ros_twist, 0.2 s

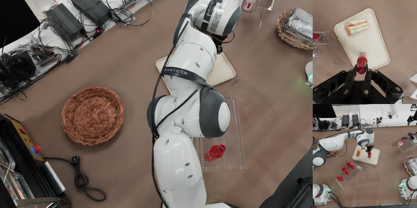R 428 -612 181, -4 -2 -100, 74 -67 -2, 29. Camera 147 10 1018, 28 -26 -92, -66 -75 0

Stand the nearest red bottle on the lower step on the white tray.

twist: {linear: {x: 0.002, y: 0.001, z: -0.002}, angular: {x: 0.00, y: -0.02, z: 0.00}}
gripper: {position: 0.000}
